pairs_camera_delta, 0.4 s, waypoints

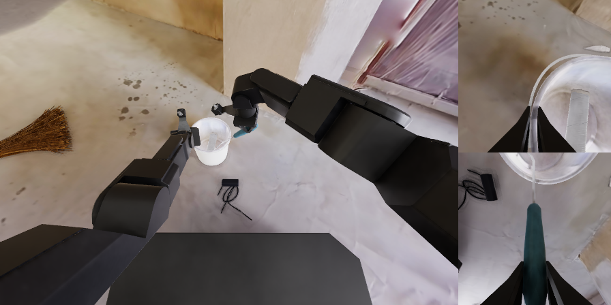R 65 -85 689, 16 46 88, 17 -89 43, 24. L -160 -74 824, -2 -26 97, 100 -10 0, 8. Base. Camera 826, 0 -50 -87

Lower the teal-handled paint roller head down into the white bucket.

R: position x=-8 y=+5 z=+9 rotation rx=-0.1 ry=+2.2 rz=-0.8 grip=-24 | L: position x=-3 y=+0 z=+0 rotation rx=+0.0 ry=-0.3 rz=+0.0 grip=-8 | base forward=+0 left=+0 turn_left=+0.0
